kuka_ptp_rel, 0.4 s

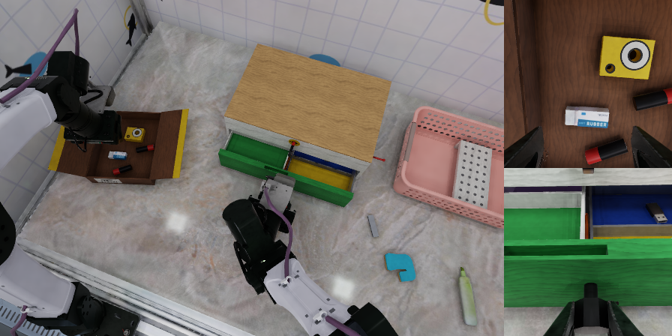R joints 56 124 67 17 46 32, 388 29 51, 90 1 -45, 1 -100 0, 20. L joints 20 106 77 -49 0 2, 359 446 82, 19 8 -98, 33 -94 -2, 55. Camera 144 0 753, 36 14 -92, 35 -94 0

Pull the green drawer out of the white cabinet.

R: PTP_REL {A1 5.82, A2 -3.71, A3 -4.68, A4 -4.29, A5 3.86, A6 6.76}
R: GRIP(8.4)
L: GRIP(55.3)
